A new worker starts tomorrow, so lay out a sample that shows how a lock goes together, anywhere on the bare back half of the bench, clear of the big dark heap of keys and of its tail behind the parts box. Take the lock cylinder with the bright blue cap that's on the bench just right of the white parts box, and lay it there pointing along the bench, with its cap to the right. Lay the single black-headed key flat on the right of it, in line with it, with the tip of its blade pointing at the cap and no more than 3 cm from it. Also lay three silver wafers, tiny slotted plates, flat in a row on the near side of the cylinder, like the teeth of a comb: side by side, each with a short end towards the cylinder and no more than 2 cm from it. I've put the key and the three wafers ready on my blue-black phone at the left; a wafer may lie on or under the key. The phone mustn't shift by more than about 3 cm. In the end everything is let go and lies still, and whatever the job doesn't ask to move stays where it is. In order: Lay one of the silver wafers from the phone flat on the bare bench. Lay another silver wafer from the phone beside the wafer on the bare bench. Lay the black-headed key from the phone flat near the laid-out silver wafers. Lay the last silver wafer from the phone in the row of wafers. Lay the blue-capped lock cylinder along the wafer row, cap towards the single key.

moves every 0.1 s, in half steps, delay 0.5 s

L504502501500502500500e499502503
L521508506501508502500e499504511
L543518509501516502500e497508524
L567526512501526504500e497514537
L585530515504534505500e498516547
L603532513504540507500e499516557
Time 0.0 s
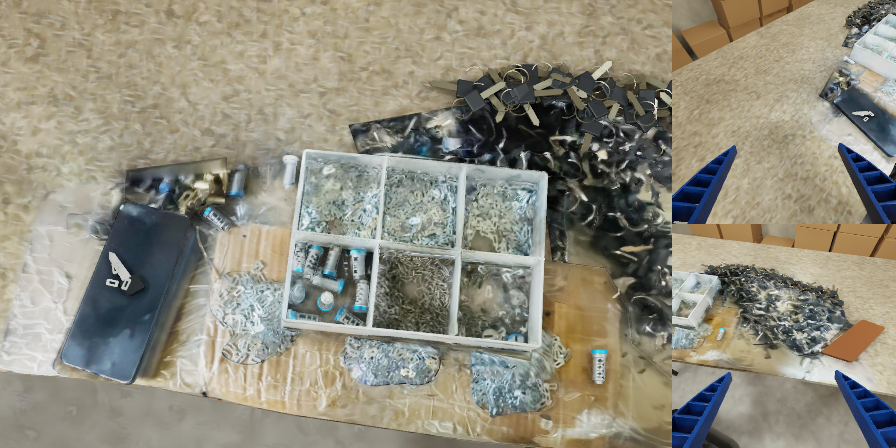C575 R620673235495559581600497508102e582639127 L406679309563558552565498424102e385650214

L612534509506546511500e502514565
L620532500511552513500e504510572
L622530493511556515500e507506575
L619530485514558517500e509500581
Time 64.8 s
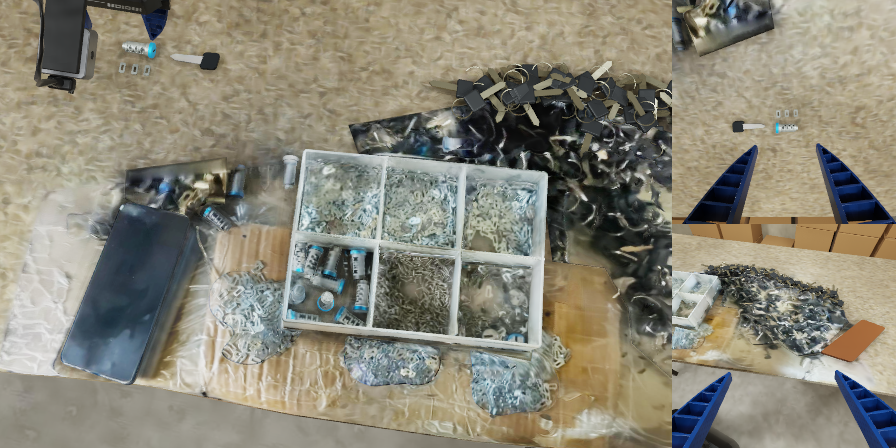C575 R620673235495559581600497508102e582639127 L457697352500600500401500511059e430624292

hold
hold
hold
hold
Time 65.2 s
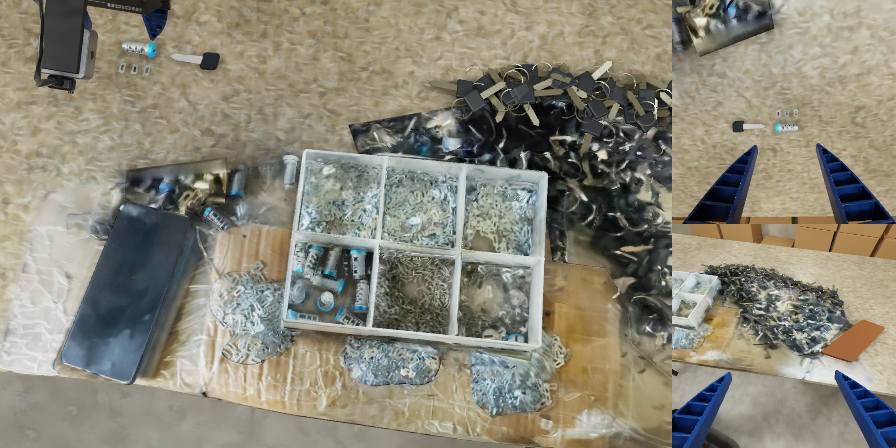C575 R620673235495559581600497508102e582639127 L457697352500600500401500512059e430624292

done
